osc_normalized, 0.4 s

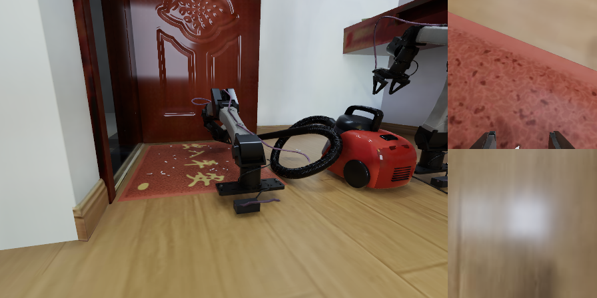R 271 -390 319, 47 1 -89, 2 -100 0, 90. L 595 258 47, 32 -69 -65, -91 -42 1, 25. Camera -569 560 306, 95 -22 -24, -23 -97 0

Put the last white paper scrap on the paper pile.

[0.000, 0.000, 0.000, 0.000, 0.000, 0.000, -1.00, 0.019, 0.017, -0.057, -0.002, 0.000, -0.005, 0.42]
